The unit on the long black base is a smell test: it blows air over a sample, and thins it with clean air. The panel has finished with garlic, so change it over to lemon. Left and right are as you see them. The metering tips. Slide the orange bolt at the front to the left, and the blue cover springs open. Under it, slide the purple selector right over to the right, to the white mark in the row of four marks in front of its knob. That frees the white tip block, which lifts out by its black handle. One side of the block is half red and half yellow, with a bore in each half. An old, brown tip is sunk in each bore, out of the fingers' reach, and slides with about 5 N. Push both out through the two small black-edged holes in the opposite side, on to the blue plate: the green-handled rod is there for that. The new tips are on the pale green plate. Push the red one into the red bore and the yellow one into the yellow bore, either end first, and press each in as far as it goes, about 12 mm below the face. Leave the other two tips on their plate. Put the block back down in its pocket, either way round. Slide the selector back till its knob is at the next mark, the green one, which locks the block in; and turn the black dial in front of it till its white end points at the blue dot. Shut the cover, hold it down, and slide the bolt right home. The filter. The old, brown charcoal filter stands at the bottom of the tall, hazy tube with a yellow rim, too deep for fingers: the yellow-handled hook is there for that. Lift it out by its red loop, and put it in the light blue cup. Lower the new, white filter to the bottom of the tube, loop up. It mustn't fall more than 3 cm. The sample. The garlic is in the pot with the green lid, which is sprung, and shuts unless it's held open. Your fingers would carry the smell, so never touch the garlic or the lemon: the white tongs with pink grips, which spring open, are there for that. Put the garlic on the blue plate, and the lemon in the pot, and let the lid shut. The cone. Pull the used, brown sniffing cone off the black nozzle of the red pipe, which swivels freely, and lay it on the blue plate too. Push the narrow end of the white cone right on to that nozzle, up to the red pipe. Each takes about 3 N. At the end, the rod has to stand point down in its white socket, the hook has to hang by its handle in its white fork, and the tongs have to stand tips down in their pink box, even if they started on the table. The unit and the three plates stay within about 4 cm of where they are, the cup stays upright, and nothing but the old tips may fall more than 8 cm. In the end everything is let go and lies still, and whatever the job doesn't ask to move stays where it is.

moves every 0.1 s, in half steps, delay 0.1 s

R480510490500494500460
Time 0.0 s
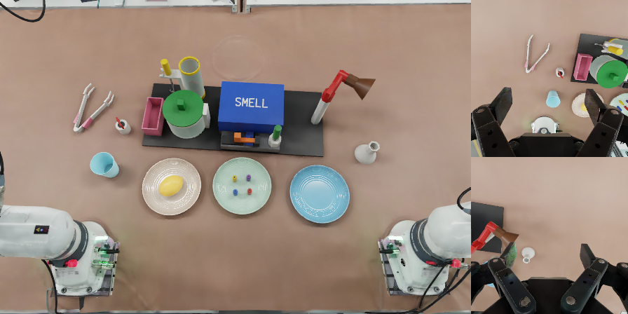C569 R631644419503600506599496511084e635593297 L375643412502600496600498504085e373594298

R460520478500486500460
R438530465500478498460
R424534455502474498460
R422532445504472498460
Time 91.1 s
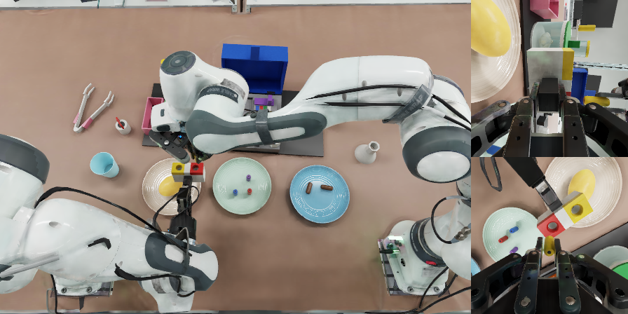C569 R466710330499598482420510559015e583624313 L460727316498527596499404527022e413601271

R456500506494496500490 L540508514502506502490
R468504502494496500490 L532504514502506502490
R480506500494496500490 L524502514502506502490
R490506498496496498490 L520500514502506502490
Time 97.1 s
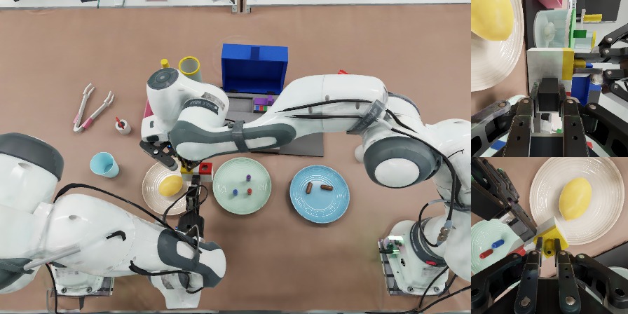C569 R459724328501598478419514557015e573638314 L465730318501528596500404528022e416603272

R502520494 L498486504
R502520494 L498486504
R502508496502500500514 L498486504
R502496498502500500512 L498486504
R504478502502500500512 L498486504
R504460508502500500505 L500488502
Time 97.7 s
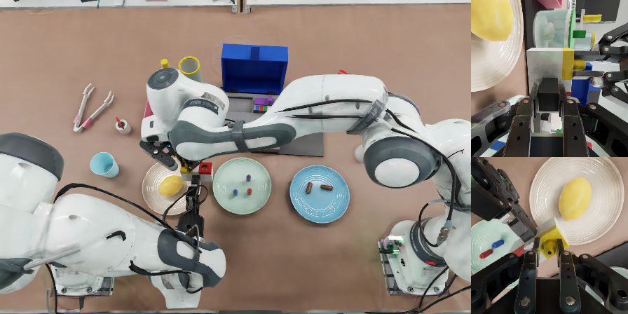C569 R459724328500598478419513557028e574638314 L465729318500527596500404527022e416603272

R506442512 L502492498
R510428514 L502500494
R512438510500498498472 L504508490
R510452506500498498472 L504518486494502500490
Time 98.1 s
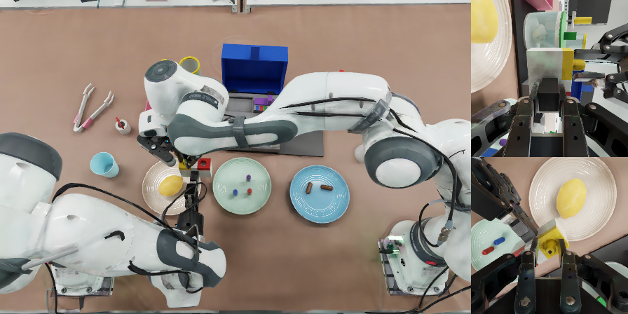C569 R458718330500598478419513557027e574637314 L465725320500523597500403523022e416602272

R510468502500498498473 L502522486492502500490
R510478498500500498485 L502524484492502500490
R508482498500500498485 L502528484492502500490
R508482498500500498485 L502528484492502502490
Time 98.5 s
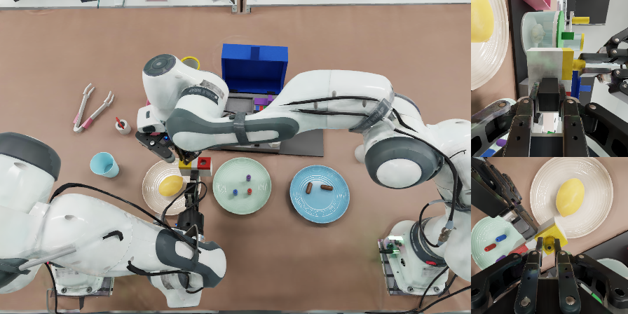C569 R458716331500598478419513557015e574637314 L465724320500522597499403522022e416602272

R508482498 L502528484492502502490
R508482498 L502528484492502502490
R508482498 L502528484492502502490
R508482498 L502528484492502500490
R508500496 L502528484492502500490
R506518492 L500526488492500500490
R504540490 L500524490492500500490
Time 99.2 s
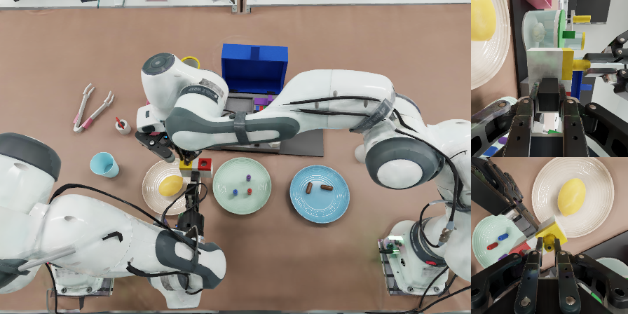C569 R459715330501598479419513557015e574637313 L465725319500523597500403523022e416602272

R504556486 L498524490494500500490
R502568486 L498522492494500500490
R502576484 L496520494
R500580484 L496512498
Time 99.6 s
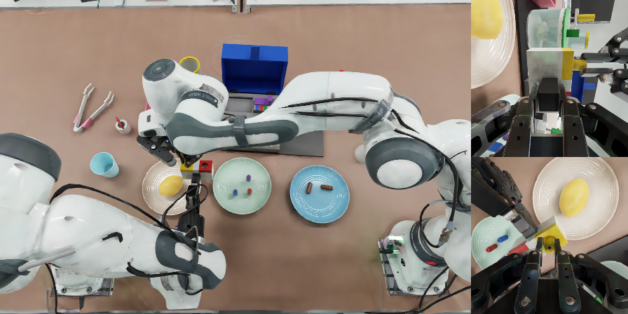C569 R459719329502598479418514556015e574637313 L466727318501526597500403526022e416602272

R500584486 L494506502
R500570488 L496502502
R500562490 L496496506
R502518500500502500515 L498490508
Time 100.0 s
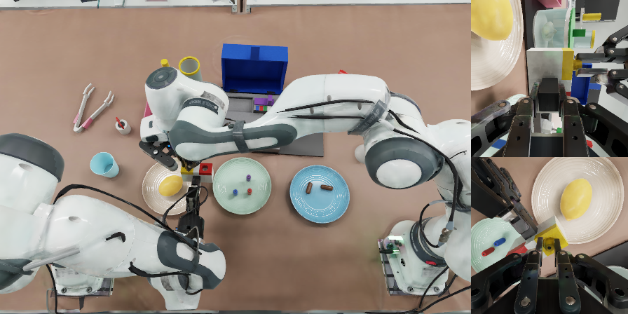C569 R459723328501598479418513556015e574637314 L465730317501528596501404528022e417603272

R502476510500502500515 L498486508504496498490
R520444514504504500515 L498486508504496498490
R538416518508504500508 L500492506
R566430509512504500500
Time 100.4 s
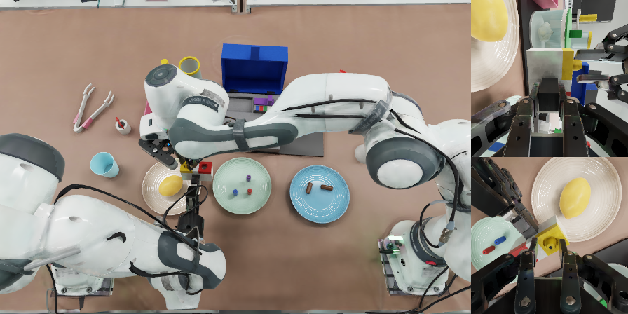C569 R460718329501598480418512556030e576634313 L465728318501526597501403526022e417603272

R592456497516504500500
R614488485518506498500
R624510479522508498500
R628522477522508500500
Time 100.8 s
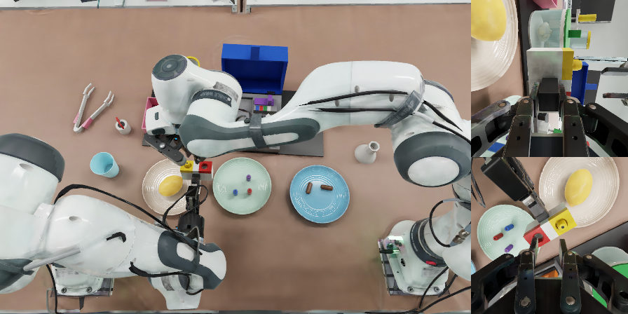C569 R471710329501599489418507557030e586620310 L465728318501525597501403525022e417603272

R630524475522508500500
R626532473520508500506 L496502500
R620538473518508502506 L496502500
R608550469514506502506 L496504498
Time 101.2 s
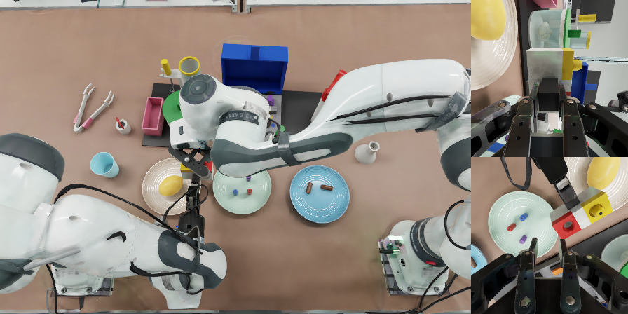C569 R486714325502600497419503558035e595608305 L465728318500525597500403525022e417603272

R598558467510506504500 L496504498
R590564463506506504500 L496504498
R584566463504506504500 L496504498
R578568463502506504500 L496504498
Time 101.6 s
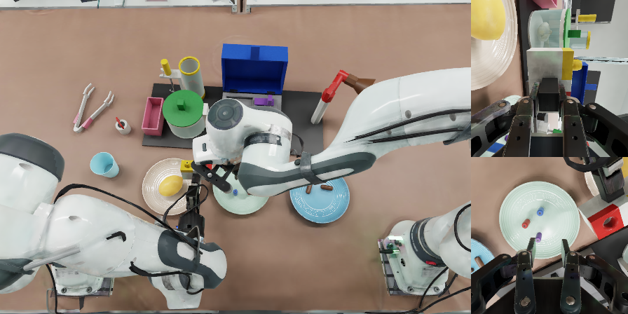C569 R497724320502600499418502558035e601603301 L465728318500525597500403525022e417603272

R572566467502508504500 L496504498
R552548476502508506500 L498504498
R540544482502506506500
R530542488504506506500
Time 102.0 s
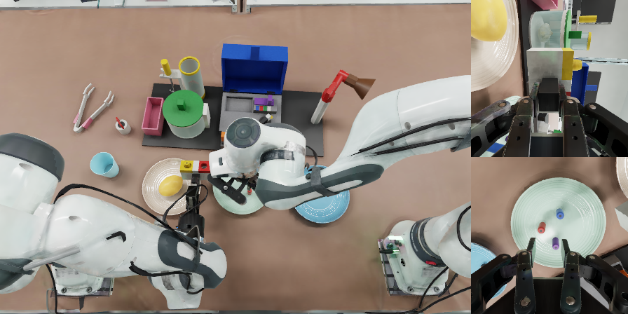C569 R504733316502600498419503558035e602602300 L465728318500526597500403526022e417603272

R524542492504506506500
R520538496504506504500
R514536500504504504500
R506534504504504504500
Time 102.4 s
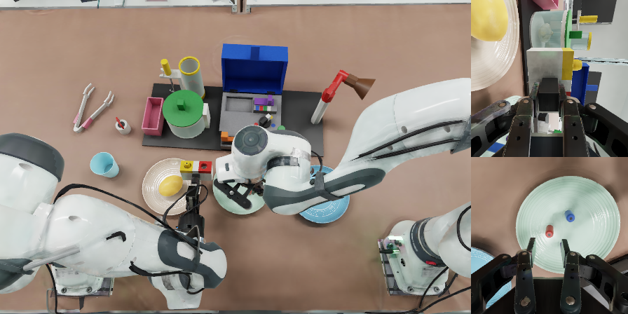C569 R507737315502600498419503559035e602602300 L465728318500526596500404526022e417603272

R500534502504504506500
R498536500502504506500
R496538498502504506500
R496540496
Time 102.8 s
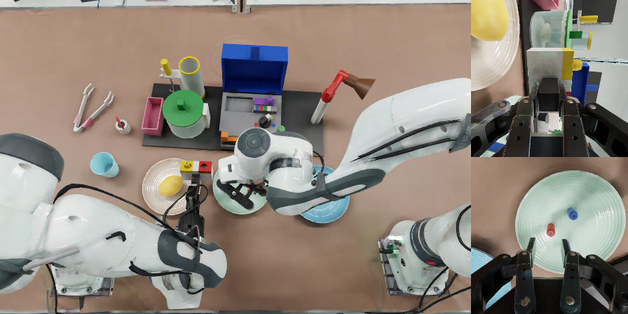C569 R508739316502600499419502559035e602603301 L465728318500526596500404526022e416603272

R494538496
R494532494
R492524494
R492520496
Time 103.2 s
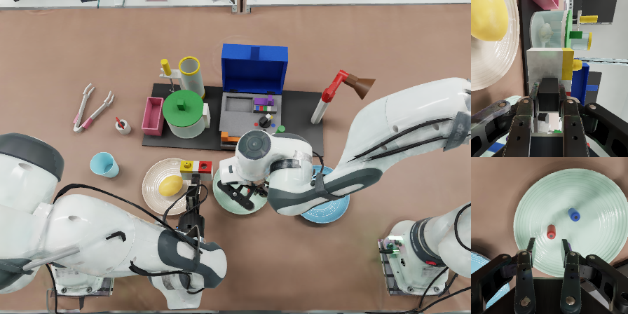C569 R508742315502600499420502559035e601604302 L465728318500526596500404526022e416603272

R492516496
R492516498
R492516496
R492516496
R492516496
R492516498
R492516498
R496516496
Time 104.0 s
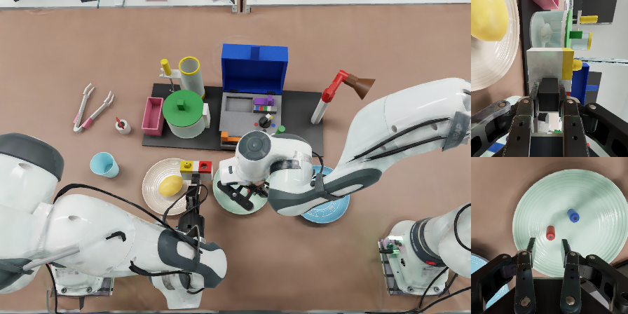C569 R508742315501600500420501560035e601604302 L465728318500526596500404526022e416603272

R498514496
R498512496
R498510496
R498510498
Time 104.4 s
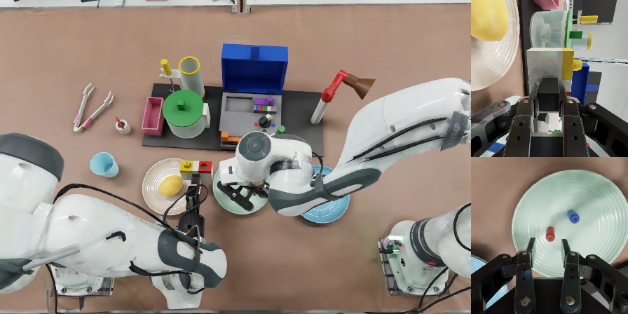C569 R508743315501600500420501560035e600604302 L465728318500526596500404526022e416603272

R498510498
R498508498
R498508498
R498508498
R498518498
R498528498
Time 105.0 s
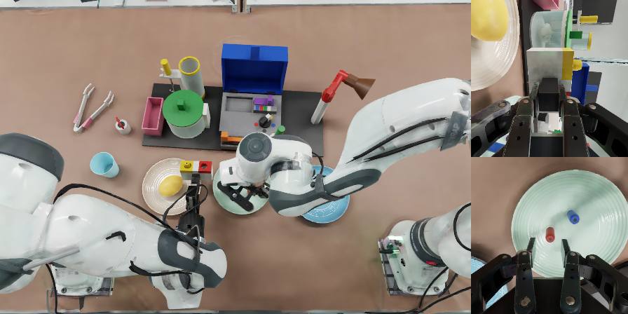C569 R508743315500600500420500560035e600605303 L465728318500526596500404526022e416603272

R498528498
R498530498
R498526498
R498524498
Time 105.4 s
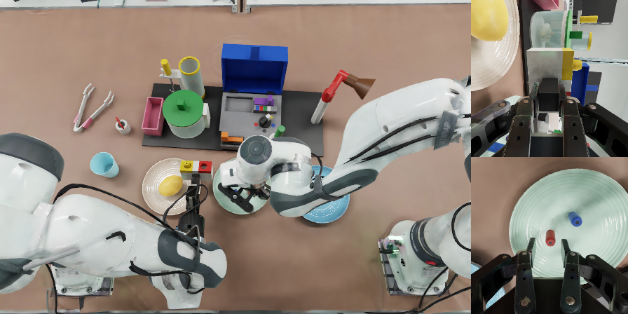C569 R508747315500600500420500560035e599606304 L465728318500526596500404526022e416603272

R496518498
R496518498
R496518500
R496520500
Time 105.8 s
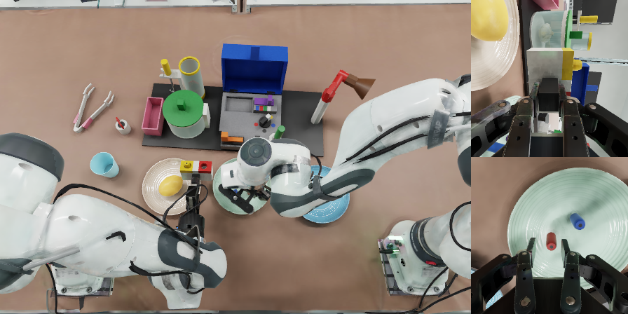C569 R508749315500600500420500560035e597607305 L465728318500526596500404526022e416603272

R496518500
R496514500
R494508500
R494504500
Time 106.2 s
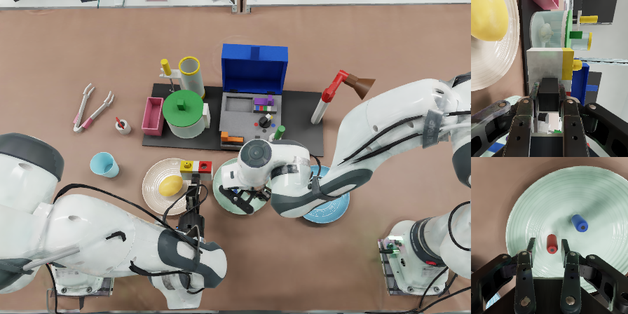C569 R508752315500600500420500560035e597608305 L465728318500526596500404526022e416603272

R494502502
R494502502
R494502502
R494502502
R494502500
R494502500
R494502500
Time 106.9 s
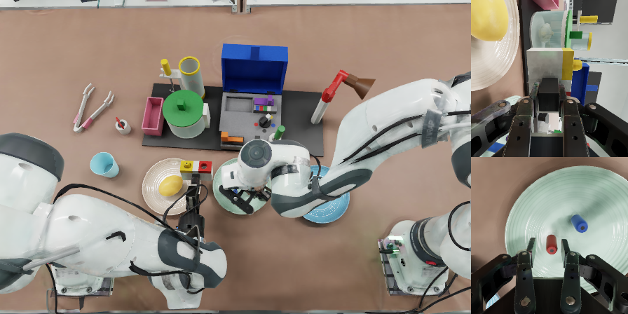C569 R508752315500600500420500560035e596608306 L465728318500526596500404526022e416603272

R496502500500500500464
R496500502500500500464
R496500502500500500465
R496500502500500500481
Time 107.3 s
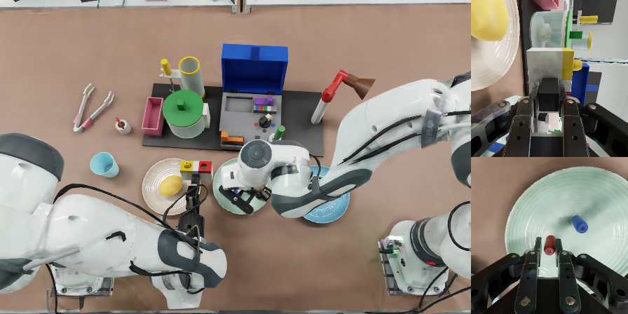C569 R508752315500600500420500560016e596608306 L465728318500526596500404526022e416603272

R496500502500500500484
R496500502500500500484
R496500502500500500484
R496500500
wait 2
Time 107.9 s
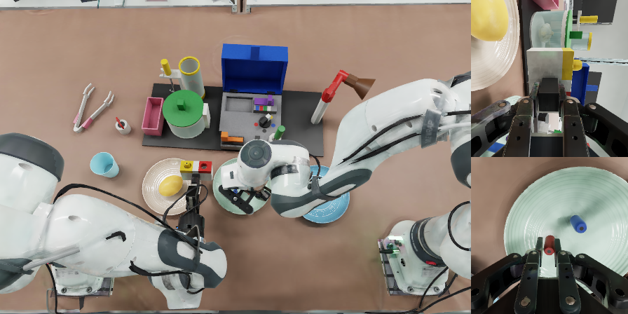C569 R508752315500600500420500560016e596608306 L465728318500526596500404526022e416603272

hold
R498468500
R498436502
R496402506496500498490
R500372510492500498490
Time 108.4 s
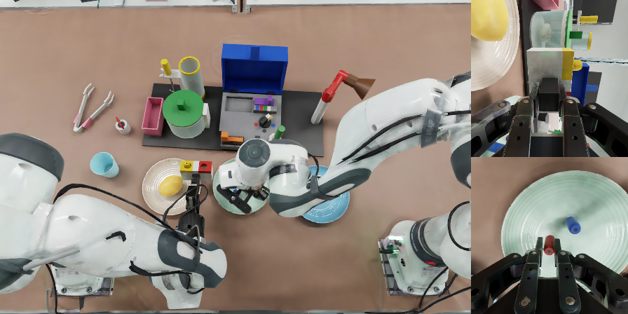C569 R505746315499600499421500561016e598606305 L465728318500526596500404526022e416603272

R498350524484496498490
R494342534480496498490
R484346542476494498490
R472354544470494500490
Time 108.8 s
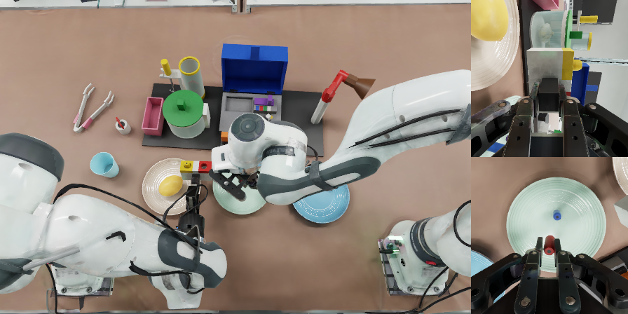C569 R501725322500600492421505562015e603603303 L465728318500526596500404526022e416603272

R454376538470494500490
R440394531470492502490
R422430519474492502490
R410460509476492502490
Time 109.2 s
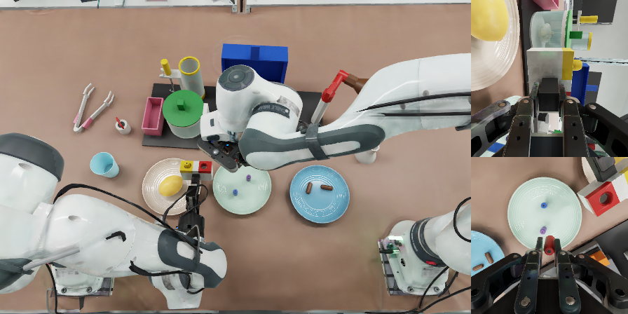C569 R495710329500599485421509561015e603605306 L465728318500526596500404526022e416603272

R400484503480492502490
R400498503486492502490
R424502503490494500490
R436506501492496500490
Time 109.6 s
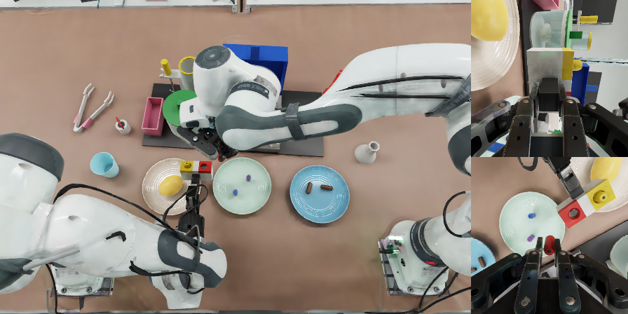C569 R482709331499598479420512559015e595612312 L465728318500526596500404526022e416603272

R446504502494498498490
R452502502
R460500500
R470504496
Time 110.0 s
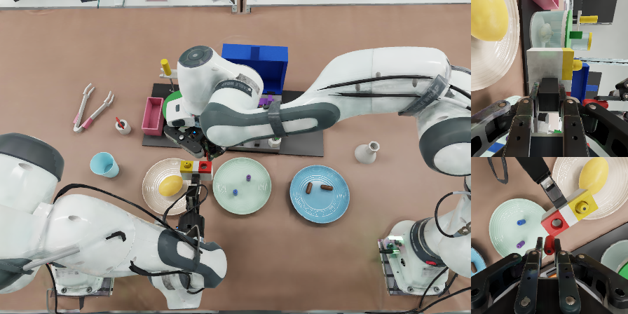C569 R475712332499598478420513559015e589619315 L465728318500526596500404526022e416603272

R482508492
R490508492
R494508490
R494506490
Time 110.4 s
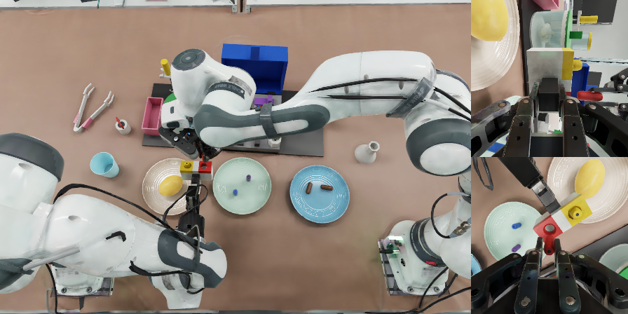C569 R473715332500598478420513559015e586622316 L465728318500526596500404526022e416603272

R492506490
R492504490
R492500492
R490496494
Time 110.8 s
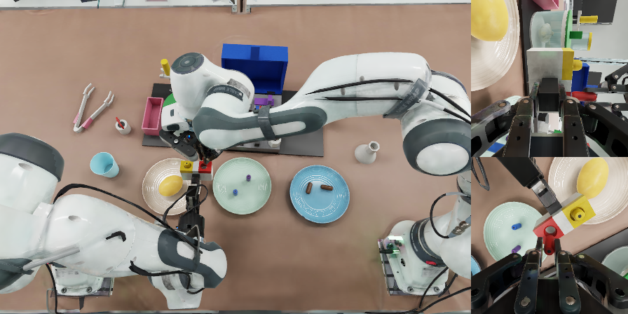C569 R473717331501597478420514558015e586623316 L465728318500526596500404526022e416603272

R490492496
R490490496
R492490494
R492490494
R492492494
R494492494
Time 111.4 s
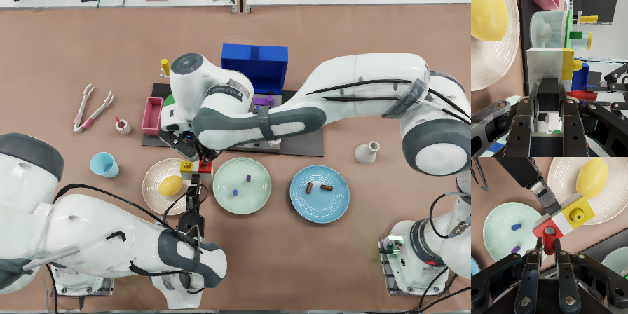C569 R472716331501597478420514559015e585623316 L465728318500526596500404526022e416603272

R494494494
R496494494
R496494494
R496494496
R496494496
R496494496
R496494496
R496494496
R496494494
R496496494
R498498494
R498498494
R500498496
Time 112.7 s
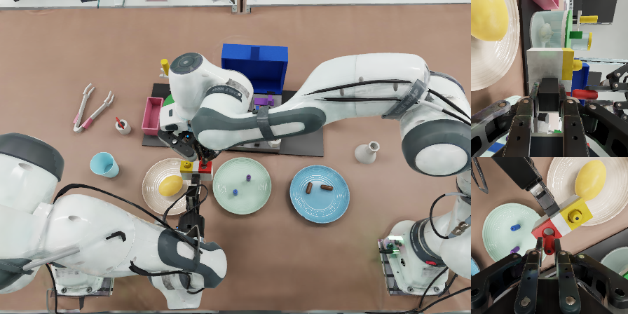C569 R472716331501597478420514558015e585623316 L465728318500526596500404526022e416603272

R500498496
R498502494
R498504490
R498508490
R498514490
R498516490
R498520492
R500524492
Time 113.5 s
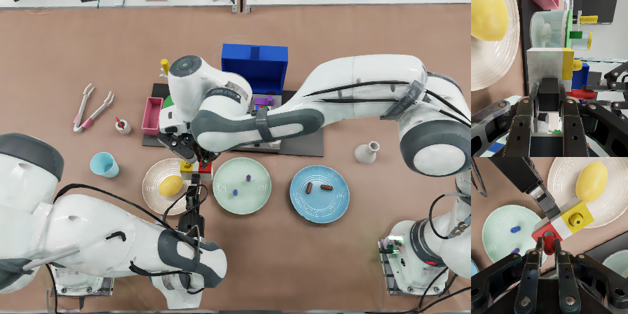C569 R471718330500597477420514558015e585624316 L465728318500526596500404526022e416603272

R502528492
R504532492
R504536492
R504534494 L502496500
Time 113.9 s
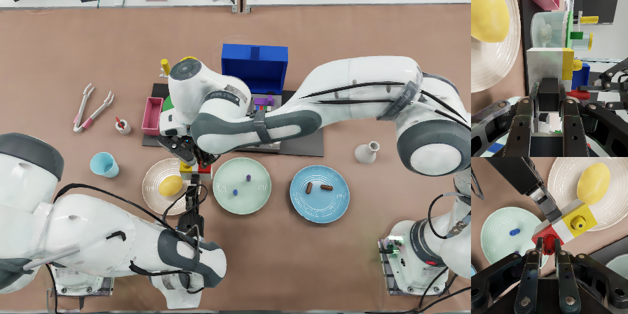C569 R471721329501597476420515558015e584625316 L465728318500527596500404527022e416603272

R504526496 L502496500
R504522496 L504496500
R504524496 L504494500
R504530494 L504494500
